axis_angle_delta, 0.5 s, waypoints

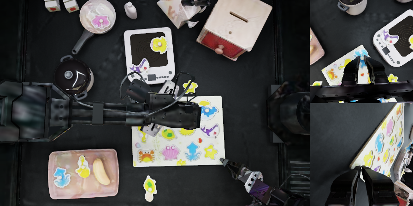R -152 -228 24, 39 63 -68, 36 57 74, 0. L 24 19 64, 17 50 -85, 89 -45 -8, 9. Camera -12 3 677, 7 -2 -100, 1 -100 2

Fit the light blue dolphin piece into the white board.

right position: 0.4 -0.5 -0.7; rotation: -0.94 -0.11 -0.33 1.8
left position: -0.5 0.5 -1.6; rotation: 0.96 -0.24 0.11 1.7; gripper: 0.0
